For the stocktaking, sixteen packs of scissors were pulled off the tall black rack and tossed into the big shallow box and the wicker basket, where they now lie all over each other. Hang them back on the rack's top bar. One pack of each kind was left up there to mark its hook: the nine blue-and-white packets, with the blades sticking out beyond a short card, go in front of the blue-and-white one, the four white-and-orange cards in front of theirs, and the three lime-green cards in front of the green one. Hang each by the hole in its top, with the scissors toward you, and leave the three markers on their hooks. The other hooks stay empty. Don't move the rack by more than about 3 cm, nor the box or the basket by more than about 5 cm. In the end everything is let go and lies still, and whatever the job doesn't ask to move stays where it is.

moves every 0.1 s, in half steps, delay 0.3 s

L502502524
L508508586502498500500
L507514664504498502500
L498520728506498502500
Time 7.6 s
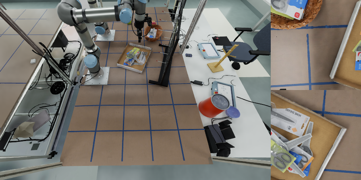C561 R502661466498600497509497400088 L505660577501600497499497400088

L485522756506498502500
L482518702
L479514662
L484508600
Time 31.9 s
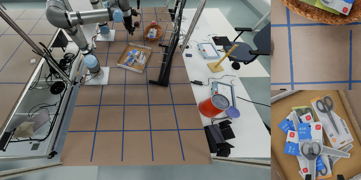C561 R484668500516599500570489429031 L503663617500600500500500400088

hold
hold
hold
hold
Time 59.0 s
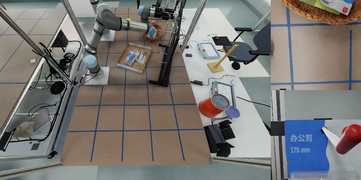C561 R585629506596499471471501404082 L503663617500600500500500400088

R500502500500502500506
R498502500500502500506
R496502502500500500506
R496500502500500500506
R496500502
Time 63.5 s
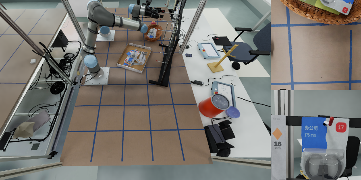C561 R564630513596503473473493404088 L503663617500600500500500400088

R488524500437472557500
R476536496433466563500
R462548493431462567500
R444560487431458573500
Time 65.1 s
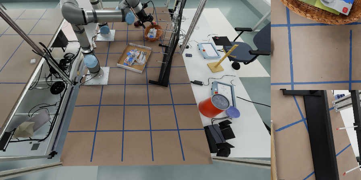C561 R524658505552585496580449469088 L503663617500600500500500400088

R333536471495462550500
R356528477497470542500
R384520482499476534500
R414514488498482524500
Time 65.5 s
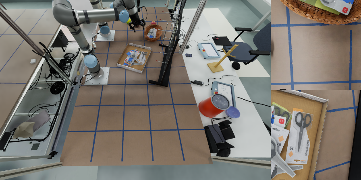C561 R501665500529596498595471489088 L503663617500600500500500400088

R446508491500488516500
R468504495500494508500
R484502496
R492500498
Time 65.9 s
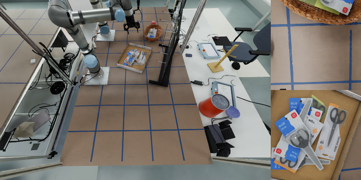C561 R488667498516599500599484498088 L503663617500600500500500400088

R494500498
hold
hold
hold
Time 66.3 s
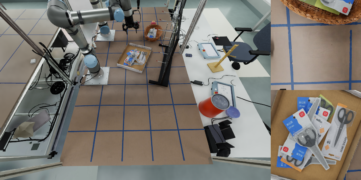C561 R486668498515599500599485499088 L503663617500600500500500400088

hold
hold
hold
hold
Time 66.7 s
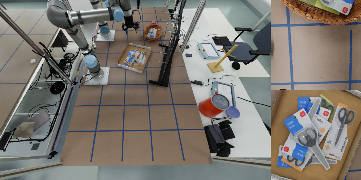C561 R486668498515599500599485499088 L503663617500600500500500400088

R506512504500498500500
R514544510498490500500
R526592520494480502500
R534648527490468502500
R535700533486458504500
R525742536484448504500
R507768532482442506500
R498712524486454504500
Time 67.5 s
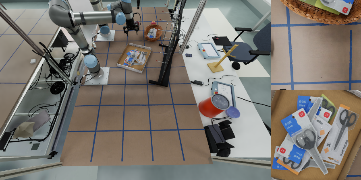C561 R489679500514599499599486509088 L503663617500600500500500400088

R480714516486452506500
R466706511486454506500
R456702505486454506500
R450682501488456504500
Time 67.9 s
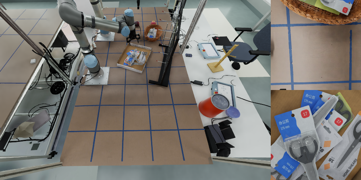C561 R490708504513599496595489530088 L503663617500600500500500400088

R456640499490466504500
R466594497494476502500
R478554498496486502500
R488528498498492502500
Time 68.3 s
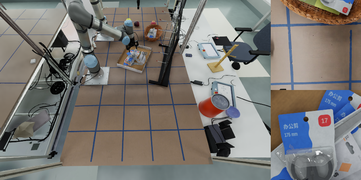C561 R486731504512599493588493548088 L503663617500600500500500400088

R494514500
R498508500
R498504500
hold
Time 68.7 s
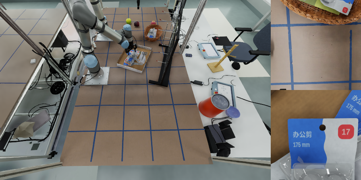C561 R483737504512599492585494553088 L503663617500600500500500400088

hold
hold
hold
R500504500502500500500
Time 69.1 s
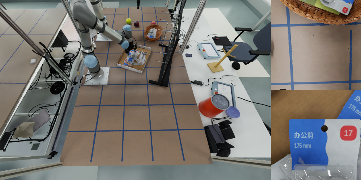C561 R483738504511599492585495553088 L503663617500600500500500400088

R500506500506500500500
R502510500508500500500
R502510500510500500500
R502510498510500500500
R502508498508500500500
R502508498
R502508498
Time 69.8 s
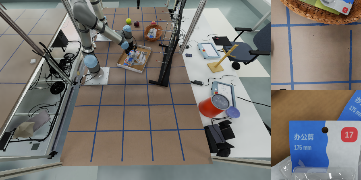C561 R483739504511599495584493553088 L503663617500600500500500400088

R502508500
R502508500
R502508500
R502508498
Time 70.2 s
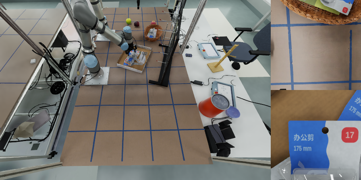C561 R483740504511599497584492553088 L503663617500600500500500400088

R502508498
R502508498
R502508498
R502508498
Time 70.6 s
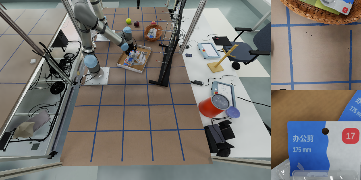C561 R483741504511599497584492553088 L503663617500600500500500400088

R502506500
R502504500
hold
hold
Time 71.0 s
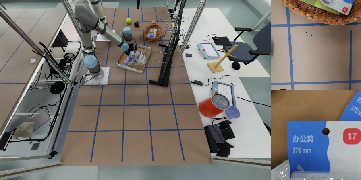C561 R483742504511599497584492553088 L503663617500600500500500400088

hold
hold
R502498500502500500460
R502498500500500500460
R502498498500500500460
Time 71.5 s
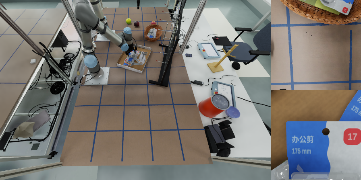C561 R483743504511599497584492553088 L503663617500600500500500400088

hold
R500488500500500500460
R500480500500500500460
R500456500500500500460
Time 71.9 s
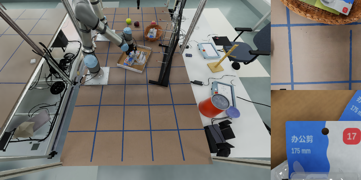C561 R483743504511599498584492553082 L503663617500600500500500400088

R500438500
R500422500
R500412500
R500408500
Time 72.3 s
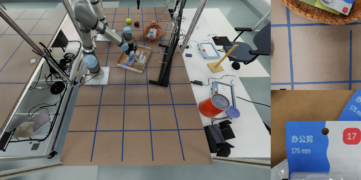C561 R483739504511599498584492553082 L503663617500600500500500400088

R500404500
R500426500
R500448502
R500470502
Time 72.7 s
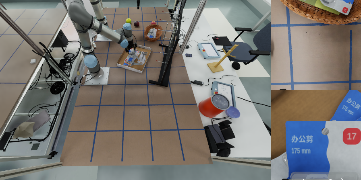C561 R483729504511599498584492553082 L503663617500600500500500400088

R500484502
R500492502
R500496502
hold
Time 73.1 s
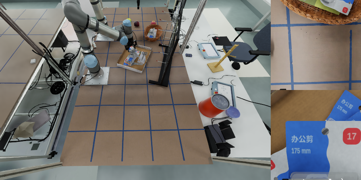C561 R483723504511599498584492553082 L503663617500600500500500400088

hold
hold
hold
hold
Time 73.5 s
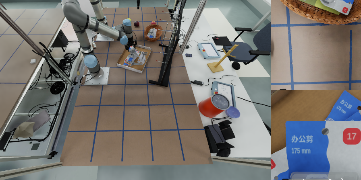C561 R483723504511599498584492553082 L503663617500600500500500400088

R506500500500502500490
R518494502502506494490
R540484507502514488490
R568472511504522478490
R596456518505532468490
R620438524507540458490
R643420529513550450490
R661402535519558442490
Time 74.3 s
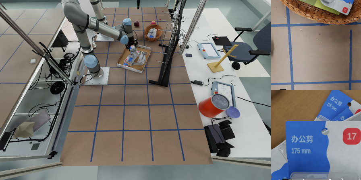C561 R489720505517599498587486547082 L503663617500600500500500400088

R673384539527564436490
R679364541535570429490
R681346541543576423490
R675330541553578421490
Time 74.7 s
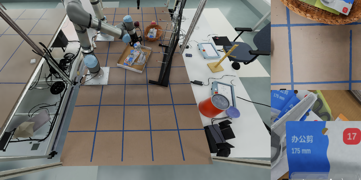C561 R506710509537593498590465527082 L503663617500600500500500400088

R667316539563580419490
R653304535571580417490
R637298530581578417490
R618296524587574416490
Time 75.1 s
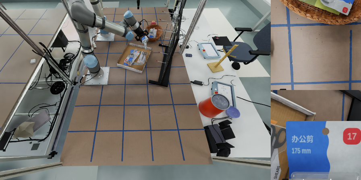C561 R528692514564577497576436491082 L503663617500600500500500400088

R598298518593568416490
R578304511599562418490
R558314505601556422490
R540328499601550426490
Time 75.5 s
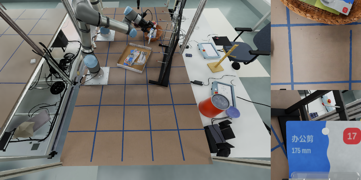C561 R545667518586551494541425448082 L503663617500600500500500400088

R526344494599544430490
R514362490593538434490
R504382486587530440490
R498402486577524447490
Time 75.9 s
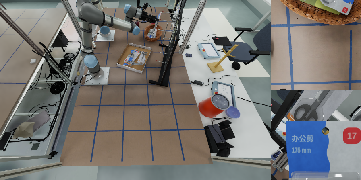C561 R552645519596525488503447415082 L503663617500600500500500400088

R494422486567520455490
R492442488553514465490
R492460490540510475490
R494476494524506484490
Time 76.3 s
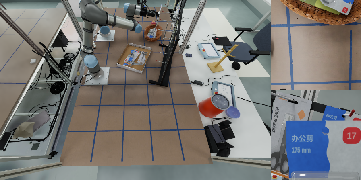C561 R553630517598506481483481403082 L503663617500600500500500400088

R498488496514504492490
R500496498506502496490
hold
hold
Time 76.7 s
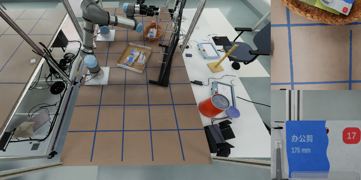C561 R552625516597499478478499403082 L503663617500600500500500400088

hold
hold
hold
hold
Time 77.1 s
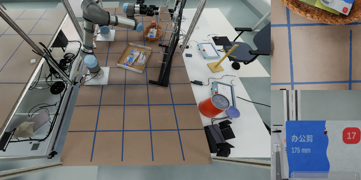C561 R552625516597499477477500403082 L503663617500600500500500400088

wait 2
R510502496
R522506494500498500490
R532508489
R534508489
R534506489
R534504489
R532502491
R530502491
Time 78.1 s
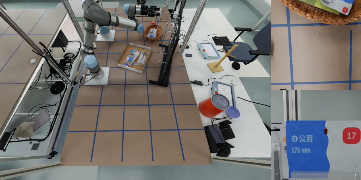C561 R555626515598499478478500402082 L503663617500600500500500400088

R528504492
R526506492
R524508494
R524510494
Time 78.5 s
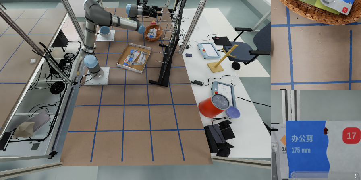C561 R559627514598499478478500402082 L503663617500600500500500400088

R524508494
R524506494
R530502489
R536502487500502500490
